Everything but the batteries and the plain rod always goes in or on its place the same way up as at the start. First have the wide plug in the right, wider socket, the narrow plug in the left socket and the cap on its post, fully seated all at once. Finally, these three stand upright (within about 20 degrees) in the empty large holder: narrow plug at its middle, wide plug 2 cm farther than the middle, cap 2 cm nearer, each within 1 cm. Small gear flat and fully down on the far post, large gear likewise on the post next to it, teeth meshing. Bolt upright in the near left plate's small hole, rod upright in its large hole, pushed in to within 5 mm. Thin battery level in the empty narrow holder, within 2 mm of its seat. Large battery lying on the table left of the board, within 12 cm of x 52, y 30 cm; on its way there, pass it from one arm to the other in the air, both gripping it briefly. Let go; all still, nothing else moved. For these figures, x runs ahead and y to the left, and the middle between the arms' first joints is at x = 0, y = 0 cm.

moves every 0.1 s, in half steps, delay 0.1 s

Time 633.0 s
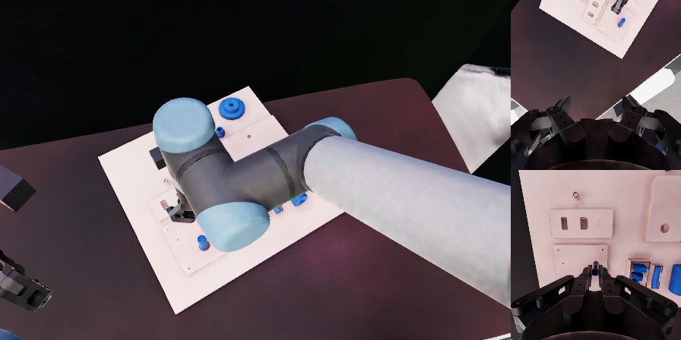C561 R473675322500600500585500553012 L425618279501600497587498451085

R500510504
R500508504
R499508503
R499508503
R499508503
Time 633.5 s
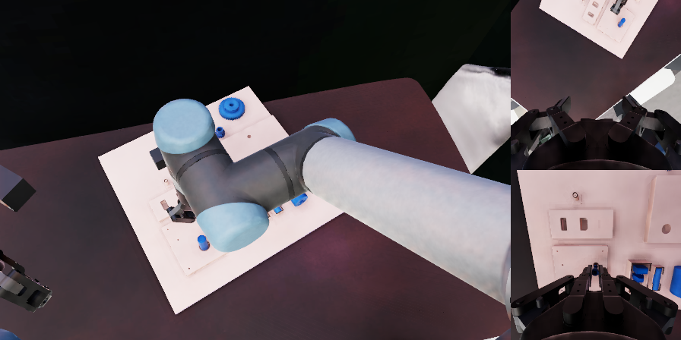C561 R473676323500600500585500553012 L425618279501600497587498451085

R499508503
R499506503
R499506503
R499506503
R499506503
R499506503
R499506503
R499506503
R499504503
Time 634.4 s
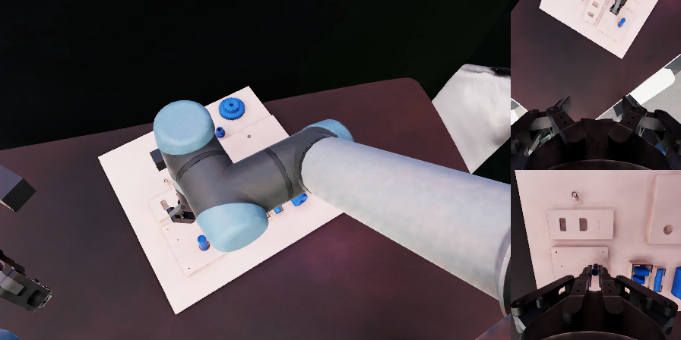C561 R473677323500600500585500553012 L425618279501600497587498451085

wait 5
R500500500
R500502500
R502504499
R502506499
R502508499
R502508499
